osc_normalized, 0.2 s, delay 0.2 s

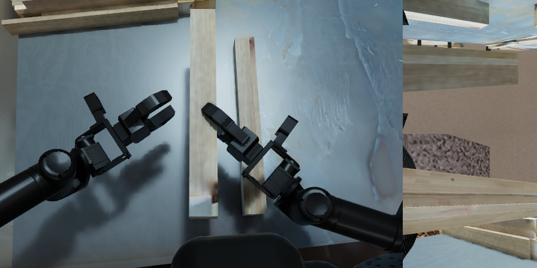R 425 -13 187, 76 65 0, 0 0 -100, 66. L 465 49 188, 47 -88 0, 0 0 100, 94. Camera 145 28 1012, 26 -3 -96, -12 -99 0

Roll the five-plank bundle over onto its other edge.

[0.000, 0.000, 0.000, 0.000, 0.000, 0.000, 0.49, -0.001, -0.028, -0.001, 0.000, 0.000, 0.000, -0.99]
